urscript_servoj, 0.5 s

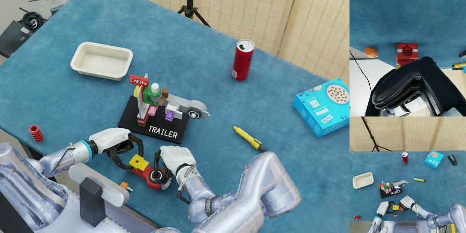R joints 69 -97 -5 -90 -52 46 -10, 288 31 35, -54 54 -64, 74 67 -6, 19, tips -22 95 110, -42 111 137, -31 76 72, -48 78 65, -63 79 55. L joints 9 -109 -24 -97 -95 -36 -155, 287 101 47, 3 -87 -49, 100 3 2, 36, tips 10 92 117, 31 121 140, 28 79 84, 44 75 72, 59 76 62. Camera -125 -304 1135, 46 31 -83, 55 -83 0
servoj([1.1995, -1.6983, -0.0896, -1.5768, -0.9026, 0.8077, -0.1685]) # right
rq_move(208) # right
set_thumb([-0.022, 0.095, 0.110]) # right
set_index([-0.042, 0.111, 0.137]) # right
set_middle([-0.031, 0.076, 0.072]) # right
set_ring([-0.048, 0.078, 0.065]) # right
set_little([-0.063, 0.079, 0.055]) # right
servoj([0.1557, -1.9069, -0.4178, -1.6970, -1.6559, -0.6292, -2.7099]) # left
rq_move(168) # left
set_thumb([0.010, 0.092, 0.117]) # left
set_index([0.031, 0.121, 0.140]) # left
set_middle([0.028, 0.079, 0.084]) # left
set_ring([0.044, 0.075, 0.072]) # left
set_little([0.059, 0.076, 0.062]) # left

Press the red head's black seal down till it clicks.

servoj([1.2020, -1.6985, -0.0943, -1.5752, -0.8987, 0.7987, -0.1687]) # right
rq_move(213) # right
set_thumb([-0.022, 0.095, 0.111]) # right
servoj([0.1592, -1.9292, -0.4135, -1.7051, -1.6813, -0.6334, -2.6658]) # left
rq_move(255) # left
set_thumb([0.010, 0.092, 0.118]) # left
set_index([0.031, 0.120, 0.140]) # left
